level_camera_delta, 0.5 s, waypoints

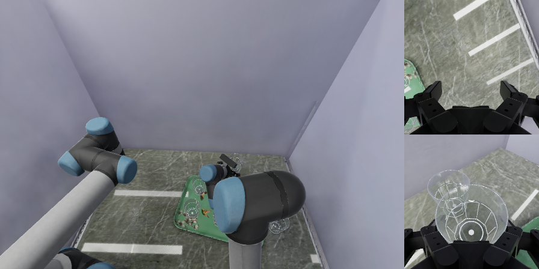R 185 882 593, 54 67 51, 69 -1 -72, 76. L -341 704 451, 0 100 0, -86 0 52, 85. Camera 980, 1 71 71, 100 -1 0

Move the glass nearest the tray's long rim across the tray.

R442500383501500500483 L500500500500500500501
